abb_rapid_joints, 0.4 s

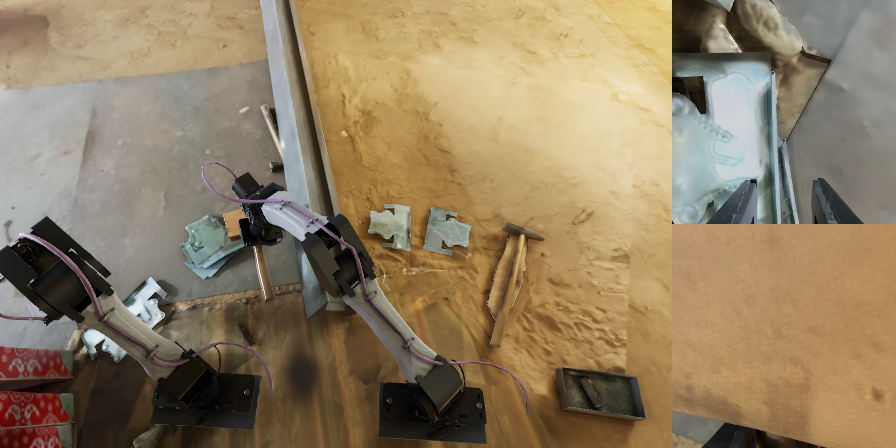R joints 45 160 137 -51 -11 25, 391 201 67, 6 32 -95, 36 -89 -28, 25. L joints 56 119 66 -27 -14 -76, 181 574 91, -11 28 -95, 73 67 12, 22. Camera -134 -44 1023, 53 3 -85, 5 -100 0
T_ROB_R: MoveAbsJ [44.8,160.3,136.5,-50.7,-10.7,25.3], vmax, fine, tool0;
T_ROB_R: g_MoveTo 24.6;
T_ROB_L: MoveAbsJ [55.9,118.8,65.9,-26.6,-14.2,-76.1], vmax, fine, tool0;
T_ROB_L: g_MoveTo 22.5;

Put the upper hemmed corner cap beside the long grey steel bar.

T_ROB_R: MoveAbsJ [44.6,160.6,136.6,-47.1,-8.5,26.2], vmax, fine, tool0;
T_ROB_R: g_MoveTo 0.0;
T_ROB_L: MoveAbsJ [55.9,118.9,67.0,-28.0,-14.3,-76.3], vmax, fine, tool0;
T_ROB_L: g_MoveTo 21.3;
